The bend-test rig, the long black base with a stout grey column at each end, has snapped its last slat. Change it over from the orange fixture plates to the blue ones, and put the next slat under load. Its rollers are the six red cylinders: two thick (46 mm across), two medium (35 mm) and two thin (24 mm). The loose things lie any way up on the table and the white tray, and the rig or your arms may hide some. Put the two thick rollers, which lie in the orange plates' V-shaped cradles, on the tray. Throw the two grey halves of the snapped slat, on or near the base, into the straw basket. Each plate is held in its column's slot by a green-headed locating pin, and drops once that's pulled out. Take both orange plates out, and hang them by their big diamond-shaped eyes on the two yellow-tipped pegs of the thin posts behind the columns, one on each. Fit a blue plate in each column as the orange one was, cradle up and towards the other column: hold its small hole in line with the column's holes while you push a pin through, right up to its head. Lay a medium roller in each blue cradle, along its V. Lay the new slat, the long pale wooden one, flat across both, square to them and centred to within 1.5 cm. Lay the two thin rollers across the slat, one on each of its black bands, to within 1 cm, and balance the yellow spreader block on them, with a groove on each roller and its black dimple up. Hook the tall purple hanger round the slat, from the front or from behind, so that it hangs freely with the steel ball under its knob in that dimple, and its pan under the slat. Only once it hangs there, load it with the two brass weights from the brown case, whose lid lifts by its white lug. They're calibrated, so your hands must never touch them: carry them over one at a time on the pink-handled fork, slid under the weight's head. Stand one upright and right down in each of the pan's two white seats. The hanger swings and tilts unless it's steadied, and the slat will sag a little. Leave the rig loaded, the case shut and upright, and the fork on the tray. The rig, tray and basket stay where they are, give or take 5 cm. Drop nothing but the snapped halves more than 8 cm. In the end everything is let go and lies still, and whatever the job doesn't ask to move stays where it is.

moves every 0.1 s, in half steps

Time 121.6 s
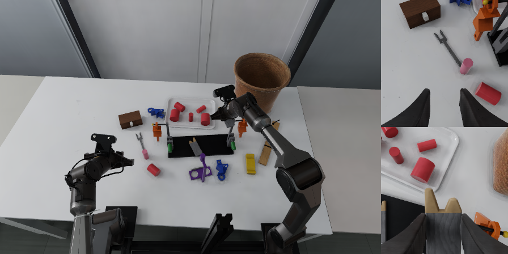C556 R540683394492586551594490532035 L436687346509574566599501485031

R574382572531514516490
R576388574531514516490
R578394578531516516490
R572416574527514513490
R564432569525512511490
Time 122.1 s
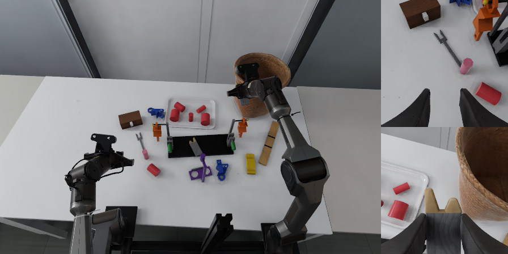C556 R556666409491576565598495520035 L436687346509574566599501485031

R558440565525512511490
R558444567527512511490
R560444569529512508490
R560446569528512506490
R562450569530512506490
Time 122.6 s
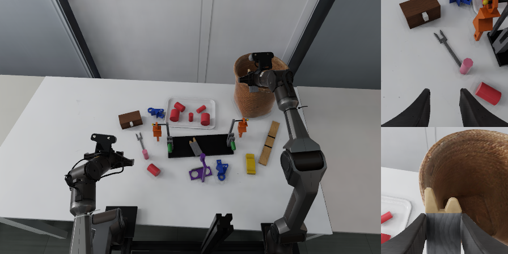C556 R568661422494567574599498510035 L436687346509574566599501485031

R562454569532512506490
R553458559528510504490
R549462555528510502490
R543466550528508502490
R538466544528508502490
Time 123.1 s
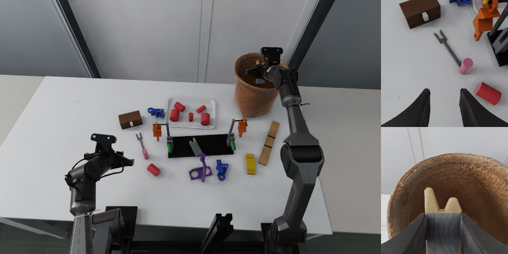C556 R577661433498557582600500503035 L436687346509574566599501485031

R528464531522506501490
R523466525520504501490
R523468523518504501490
R525466523520504501490
R523466521520504499490
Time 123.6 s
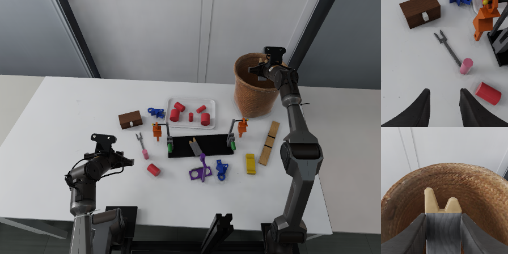C556 R581662438499552585600501500035 L436687346509574566599501485031

R519466517518504499490
R517468515516504499490
R519472513516504499490
R521470515516504499490
R521468511516504499490
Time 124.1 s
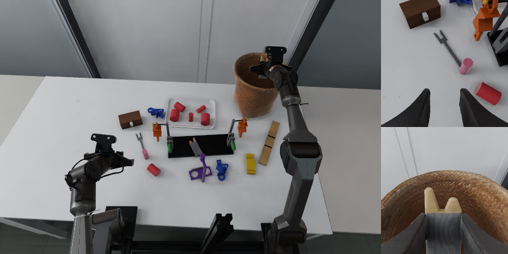C556 R583662441500548588600501499035 L436687346509574566599501485031

R516470507512502499522
R512470503512502499522
R510470501510502499518
R510470501510502499500
R510472499510502499500
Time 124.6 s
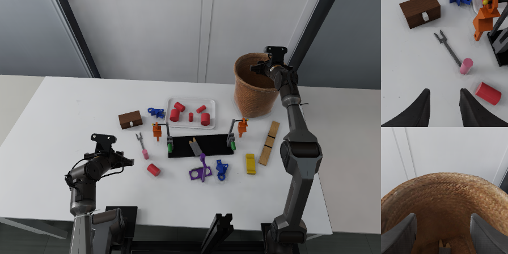C556 R583662442501547588600501499056 L436687346509574566599501485031

R508472500510502499500
R508472502508502500500
R508472500508502500500
R508472500508500500500
R508472500508500500500
R508472500508502500500
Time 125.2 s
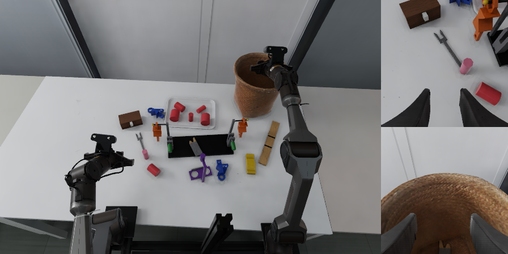C556 R583662442501547588600501499056 L436687346509574566599501485031

R510472499508502500500
R510472499508502500500
R508472500508502500500
R508472500508502500500
R508472500508502500500
R508472500508500500500
R508472500508500500500
R508472500508502500500
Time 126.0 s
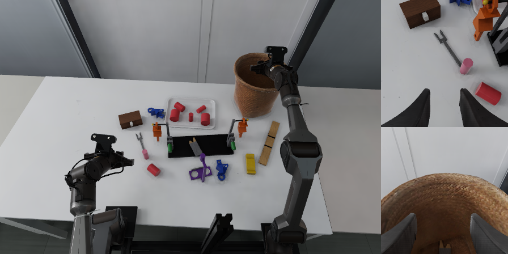C556 R583662442500547588600501499056 L436687346509574566599501485031

R510472499508502500500
R508472500508502500500
R508472500508502498500
R508472500508502500500
R508472500508500500500
R508472500508500498500
R508472500508502500500
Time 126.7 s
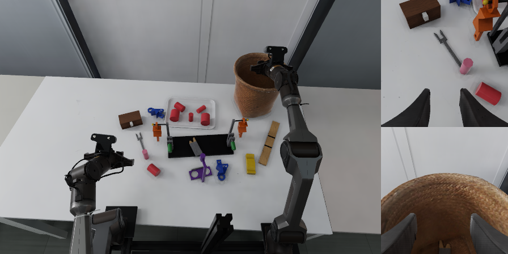C556 R583662442501547588600501499056 L436687346509574566599501485031

R508472500508502500500
R508472500508502500500
R508472500508502500500
R508472500508502500500
R508472500508500500500
R508472500508500498500
R491474478504498498500
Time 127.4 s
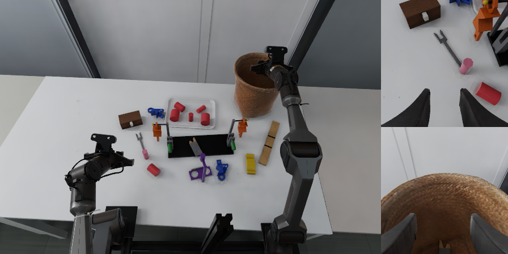C556 R583662442501547588600501499056 L436687346509574566599501485031

R476476459500498496500
R459480440496494494500
R448480433494492492500
R446482429494492492500
R446490431492492494500
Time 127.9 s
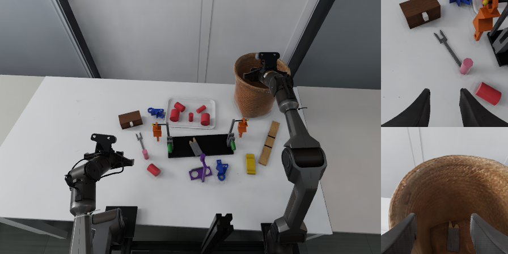C556 R574663430498554584600497504056 L436687346509574566599501485031

R448498431492494494500
R450504433492494494500
R467496452496496496500
R468498456496494496500
R463504450494494496500
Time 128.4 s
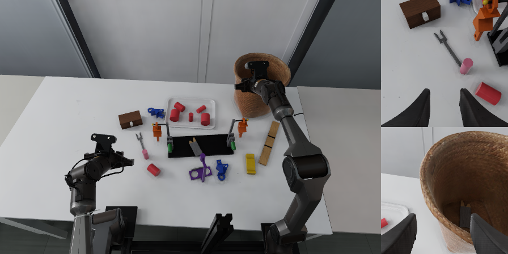C556 R564668419496561579599495509056 L436687346509574566599501485031

R453512441492492496500
R466504456496494496500
R466506458496494496500
R463512454496494496500
R457520446492494496500
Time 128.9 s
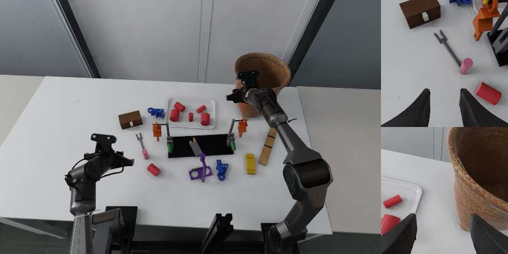C556 R555674409494568573599493515056 L436687346509574566599501485031

R468508462496496498500
R468510462496494498500
R464516458494494498500
R455526450492492498500
R468514464496494498500
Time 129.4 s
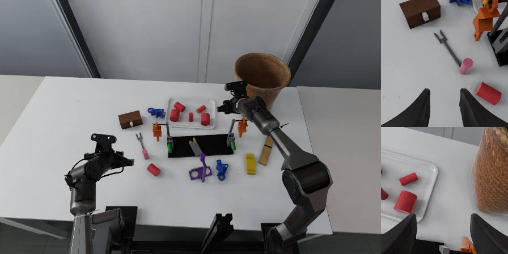C556 R546682401491574566598493521056 L436687346509574566599501485031

R468516466494494498500
R464522464494494498500
R456532456490494499500
R468520468494496498500
R468522468494494498500
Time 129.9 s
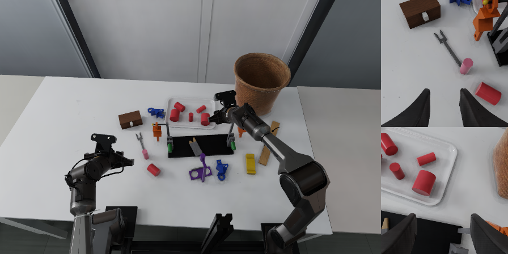C556 R537689393490579560597494525056 L436687346509574566599501485031

R464532466492494498500
R456544460488492497500
R468532472492494498500
R468536472490494499500
R464542470488496499500
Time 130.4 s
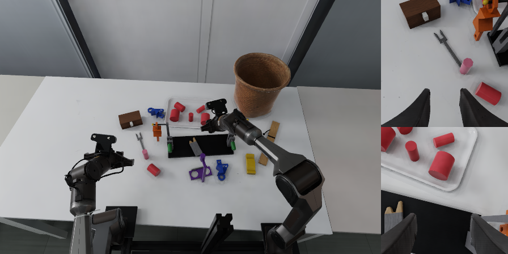C556 R530697386489584553595494530056 L436687346509574566599501485031

R454550462486494499500
R466536470488496499500
R464538472488496499500
R460542470486496501500
R458540470486496501500
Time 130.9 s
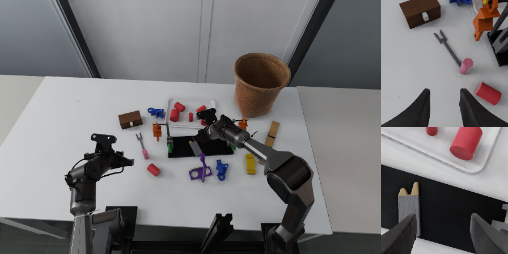C556 R522708379489590542594495535056 L436687346509574566599501485031

R454538472486494501500
R457530478490496503500
R461522482492496502500
R473510491
R480506497498500504500
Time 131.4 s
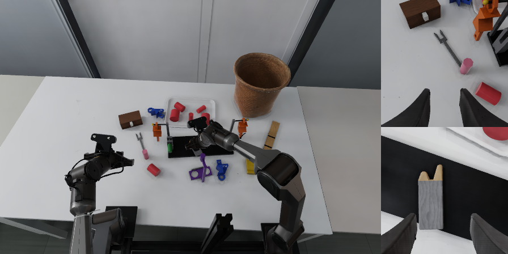C556 R515716374489593534592496539056 L436687346509574566599501485031

R484506503498500504500
R484508505
R484506505
R484502505500500504500
R484498509
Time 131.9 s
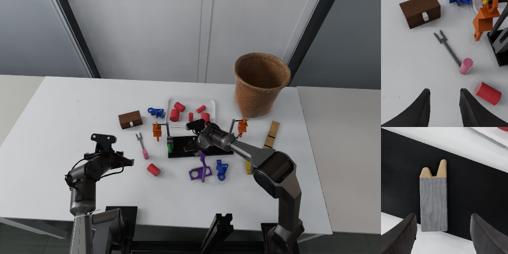C556 R514721374490595531592497538056 L436687346509574566599501485031

R487498513504498506500
R489500513504498506500
R489496513504500506500
R489492511506500506500
R491488511506500506500
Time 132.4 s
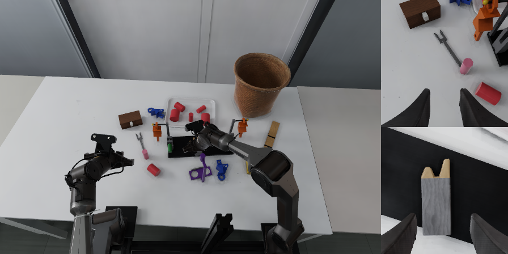C556 R513723374490595530592497538056 L436687346509574566599501485031

R491486511506500506500
R493486510506500506500
R493486510506498506500
R493486510506498506500
R492486508504500504500
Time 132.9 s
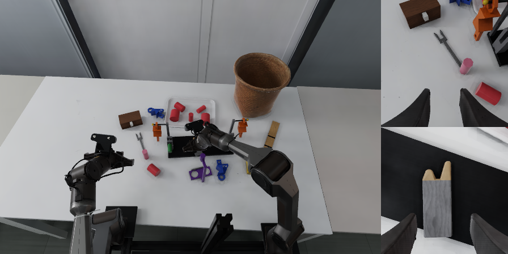C556 R512723374489595531592498538056 L436687346509574566599501485031

R492486508504500504500
R494486508504500504500
R494486506504500504500
R494486506504500504500
R494486506504500504500
R494486506504500504500
R494486508504500504500
R494486506
R494486506
R494488506
R494488506
R494486506
R494488506
R494488506
R494486506
R494486506
R494486506
R494488506
R491502513504498504500
R489514515504498504500
R489518517504498504500
R491518515
R493516514
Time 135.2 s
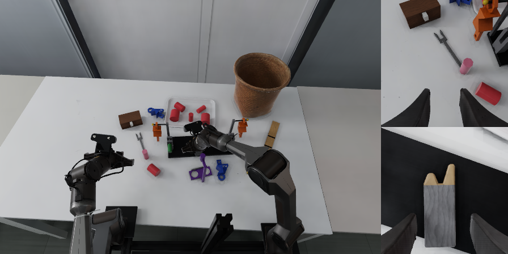C556 R511727375489594531592498539056 L436687346509574566599501485031

R493514514
R493512514
R495504514
R495504514
R495506516
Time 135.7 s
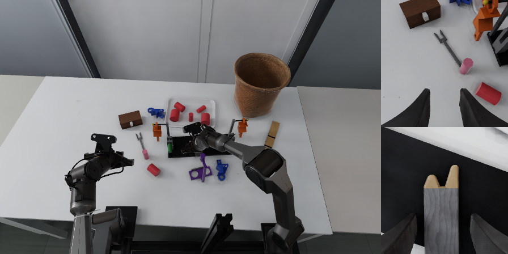C556 R510730376488595531592499539056 L436687346509574566599501485031

R495506516
R497502514
R499496512
R499494512504500504460
R499494510504500504460
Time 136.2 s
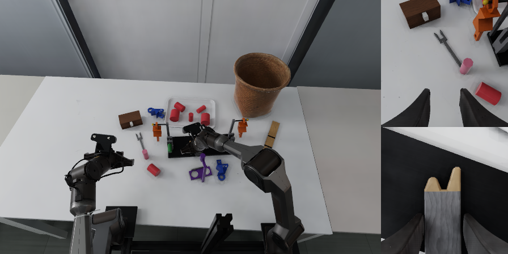C556 R510731376488594531592499540038 L436687346509574566599501485031

R501494510504500504460
R501496510502502504466
R502496508502502502466
R502496508502502502466
R502496508
R502496506
R502496506
R502496508
R502496508
R502496506
R502496508
R502496508
R502496506
R502496508
R502496508
R502496506
R502496506
R502496508
R502496508
R502496508
R502496508
R502496508
R500496506
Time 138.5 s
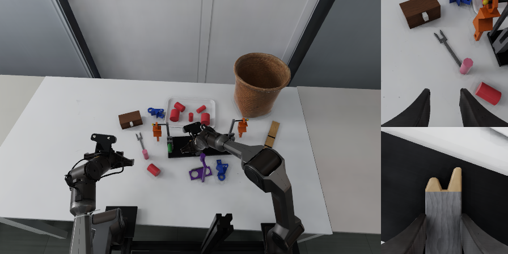C556 R510731377487594531592499539035 L436687346509574566599501485031

R500496504
R498496502
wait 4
R500472500
R502448500
R521416513504502502490
R539394524508506504490
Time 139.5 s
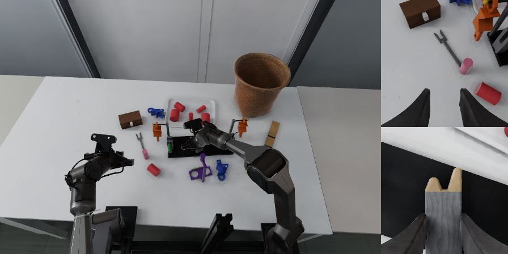C556 R511723379487593534592500538035 L436687346509574566599501485031

R560390539512510503490
R573392544514512503490
R577396546514512503490
R579398548516510503490
R579398548516510503490
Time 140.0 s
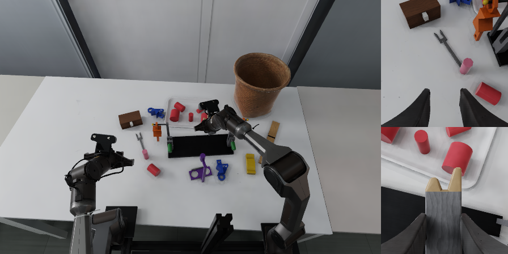C556 R525702390487588545596499530035 L436687346509574566599501485031

R577398548516510505490
R577400548518510505490
R577400548520510505490
R577402550520510503490
R579402550522512503490
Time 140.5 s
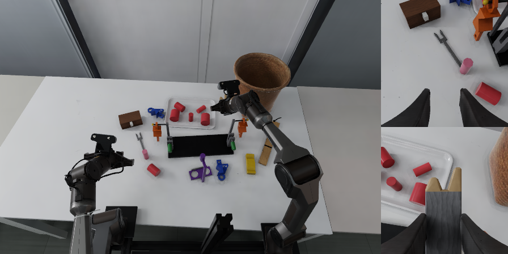C556 R542682402488580559598499521035 L436687346509574566599501485031

R581406554524512503490
R583408556524512505490
R583414560526510505490
R584418566530510504490
R574438566528510504490
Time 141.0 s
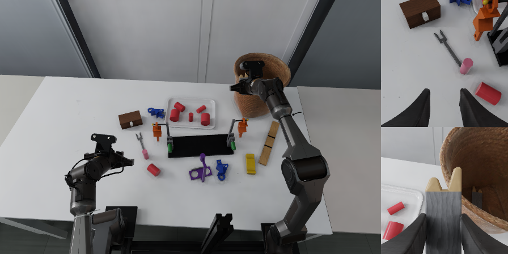C556 R560665415493568573599499511035 L436687346509574566599501485031

R566454562524508503490
R559464559522508503490
R557472561522508503490
R558476563524508503490
R549482555522506501490
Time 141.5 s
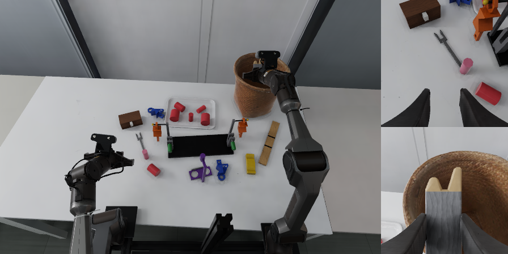C556 R573659428497556583600500504035 L436687346509574566599501485031

R543486552520504501490
R537490546518504501490
R532492542516504501490
R522492527512502501490
R517494523510502501490
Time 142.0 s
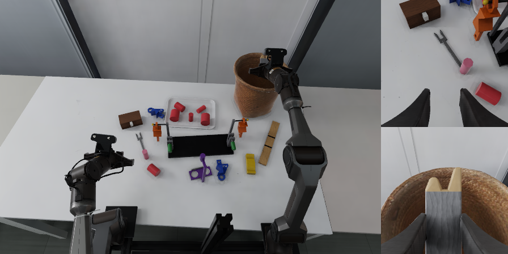C556 R581660436500548588600500500035 L436687346509574566599501485031

R515494521508502500490
R515494521508502500490
R513496519508502500490
R511496517508502500490
R511494515508500500490
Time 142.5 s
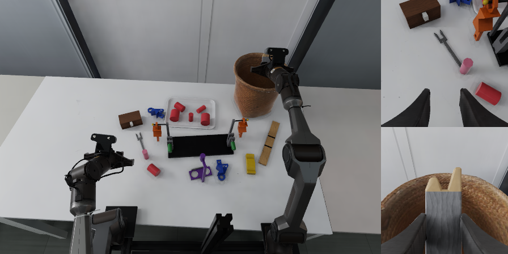C556 R583660439501545589600501499035 L436687346509574566599501485031

R511494515508500500490
R511494515506502500490
R509494514506502502490
R504492508504500502522
R502492504504500500522
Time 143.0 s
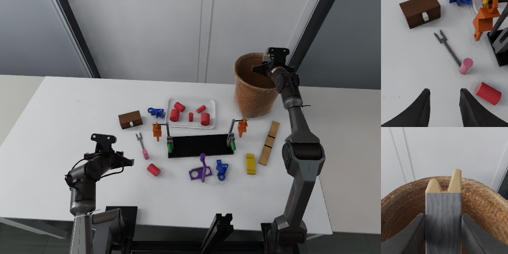C556 R585661441501543590600501498046 L436687346509574566599501485031

R502492504504500500518
R500492502
R500494502
R500496502
R500496502
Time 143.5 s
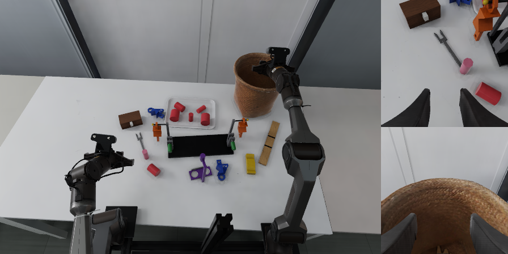C556 R585660441501542591600501498056 L436687346509574566599501485031

R500494502
R500496502
R500496502
R500496502
R500496502
R500496502
R500496502
R500496502
R500496502
R500496502
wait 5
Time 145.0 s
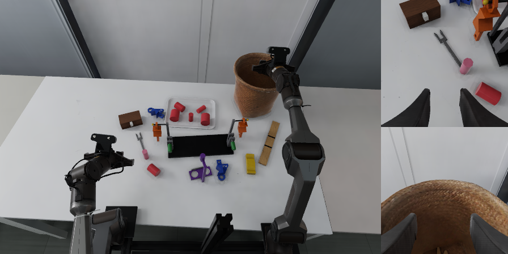C556 R585660442501541591600501498056 L436687346509574566599501485031

R489504477492502500480
R478508455484504499480
R464516432476504499490
R457522418470504498500
R455524418470502498500
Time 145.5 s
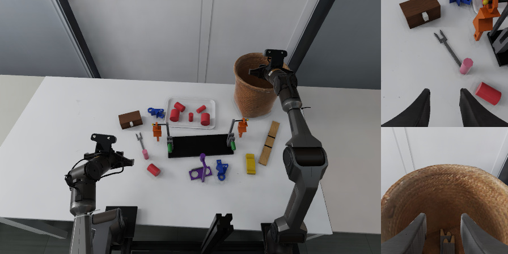C556 R580661432503551586600500496036 L436687346509574566599501485031

R459532418470502500500
R461538416468502500500
R463540416468502500500
R463542416468500500500
R463544416468498498500
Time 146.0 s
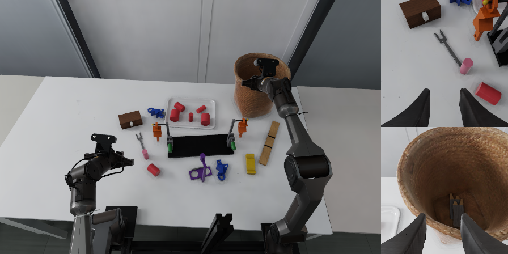C556 R572666417503566575600500497036 L436687346509574566599501485031

R463546416468498498500
R463550416468498498500
R463552416470498498500
R465552418470498498500
R466554420470498498500
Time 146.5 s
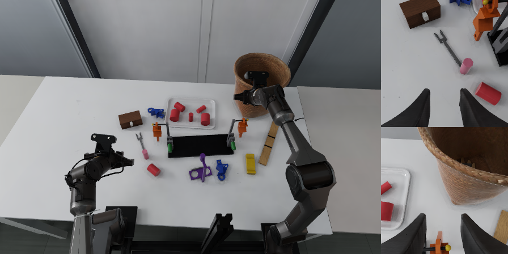C556 R563674402501579562600499500036 L436687346509574566599501485031

R468556422470496498500
R468558422470496498500
R466558422470496498500
R464560422468498500500
R464560422468498500500
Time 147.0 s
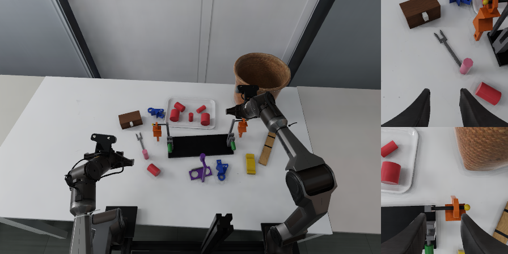C556 R556685389499588547600499504036 L436687346509574566599501485031

R464564424468498500500
R464564424468496500500
R464564426470496498500
R462566426468498498500
R462570428468498498500
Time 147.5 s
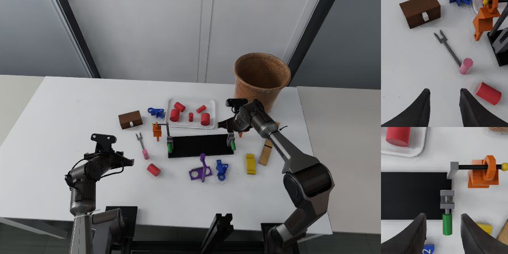C556 R548695378498595531600500507036 L436687346509574566599501485031

R464574430468498496500
R466578430466498496500
R466578430466500494500
R473566437470500496500
R477560443472500496500
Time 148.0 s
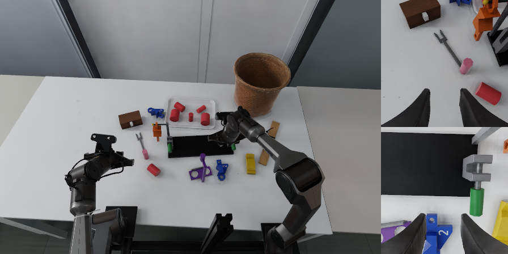C556 R539707368497599515600501509036 L436687346509574566599501485031

R479554447474500495500
R483550451476502493500
R494538458482502493500
R498534464484502495500
R502534468486500495500
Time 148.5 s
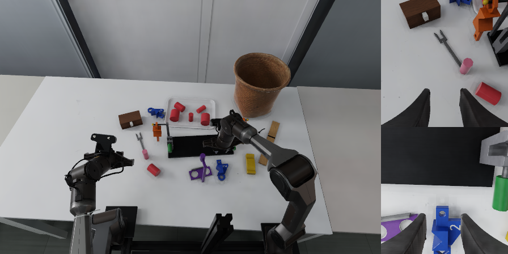C556 R535714364498600507600502509036 L436687346509574566599501485031

R502536472488500495500
R502534472488500495500
R501528476490500495500
R501526480492500496500
R503526482494502496500
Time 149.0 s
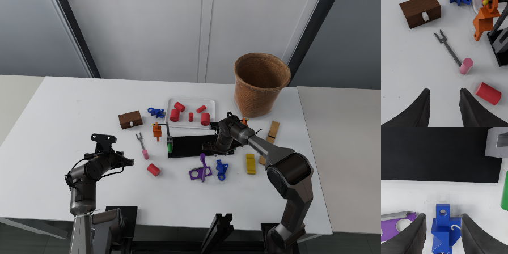C556 R535718362499600503600501509036 L436687346509574566599501485031

R503528482494502496500
R503524482494502496500
R505520482494500496500
R505514482494500496500
R505512482494500496500
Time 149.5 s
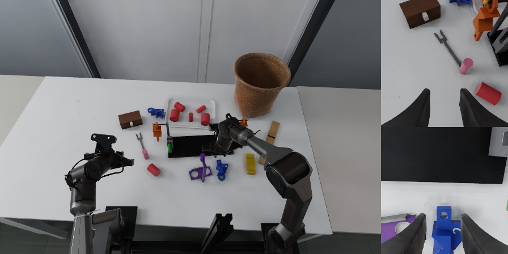C556 R535720362499600503600501509036 L436687346509574566599501485032

R505512482494500496500
R505512482494500496500
R505512482494500496500
R505512482494500496500
R505512482494500496500
R505508486494500496500
R504506492
R502502494
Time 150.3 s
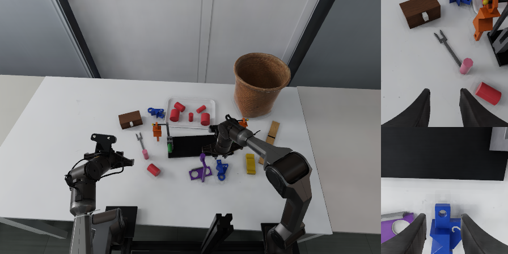C556 R535721360500600501600500509036 L436687346509574566599501485032

R502500496
R502500496
R502500496
hold
R502500496
R502500496
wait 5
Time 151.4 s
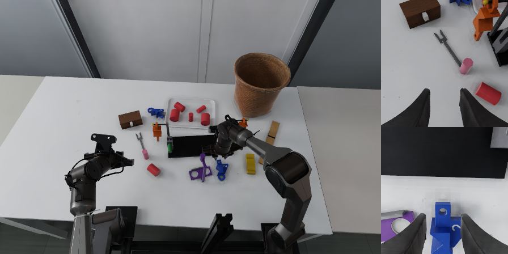C556 R535721360500600500600500509036 L436687346509574566599501485032

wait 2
R500514500
R500526500
R500530500
R498530502
R496526504
R496522504
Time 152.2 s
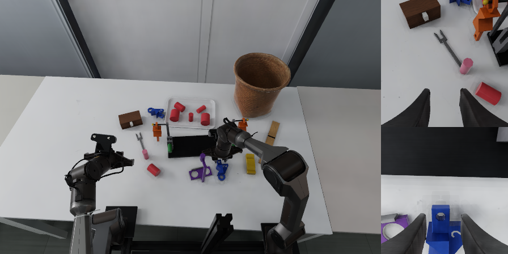C556 R536727358501600499600499509036 L436687346509574566599501485032

R496520504502502502500
R496514504
R496514504
R498516504
R498516504
